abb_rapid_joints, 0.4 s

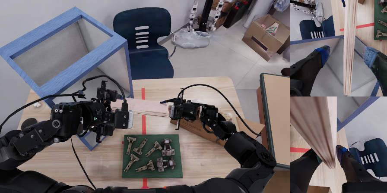R joints 46 49 -62 75 4 30 26, 375 -68 234, 41 84 -37, 80 -13 59, 17. L joints -105 -65 68 127 -85 -38 70, 266 77 423, 52 -45 -73, -77 14 -63, 56. Camera -2 1 925, 52 0 -85, -2 -100 -1
T_ROB_R: MoveAbsJ [46.1,49.5,-61.7,75.1,3.7,29.9,26.3], vmax, fine, tool0;
T_ROB_R: g_MoveTo 16.6;
T_ROB_L: MoveAbsJ [-105.4,-64.7,68.1,127.0,-84.7,-37.7,70.2], vmax, fine, tool0;
T_ROB_L: g_MoveTo 55.6;

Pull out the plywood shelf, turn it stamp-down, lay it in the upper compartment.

T_ROB_R: MoveAbsJ [46.7,50.4,-62.1,72.6,1.4,29.3,31.1], vmax, fine, tool0;
T_ROB_R: g_MoveTo 0.0;
T_ROB_L: MoveAbsJ [-106.1,-65.4,68.5,127.3,-86.1,-38.3,71.9], vmax, fine, tool0;
T_ROB_L: g_MoveTo 55.9;
